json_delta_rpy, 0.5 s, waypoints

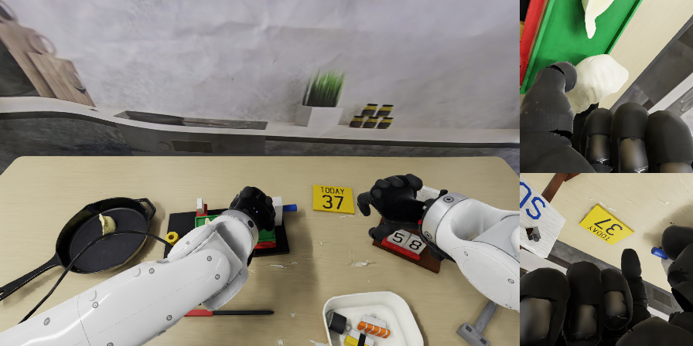R 475 -227 152, 0 26 -97, -100 -1 0, 30, tips -42 -143 186, -24 -179 187, -26 -129 97, -21 -133 86, 2 -125 79. L 518 9 85, 21 3 -98, 95 -25 20, 12, tips -27 137 198, -11 154 190, -20 121 110, -9 124 99, -1 121 84. Camera 163 -12 615, 70 1 -72, 0 -100 -1

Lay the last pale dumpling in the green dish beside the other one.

{"right": {"position": {"x": 0.0, "y": 0.0, "z": -0.1}, "thumb": {"thumb_x": 0.0, "thumb_y": 0.6, "thumb_z": 0.3}, "index": {"index_x": -0.2, "index_y": -0.3, "index_z": 0.1}}, "left": {"position": {"x": -1.7, "y": -0.8, "z": -8.0}, "rotation": {"roll": 0.0, "pitch": 0.2, "yaw": 0.0}, "grip": 0.00, "thumb": {"thumb_x": -0.4, "thumb_y": -0.4, "thumb_z": 0.2}, "index": {"index_x": -0.3, "index_y": 0.7, "index_z": 0.4}}}
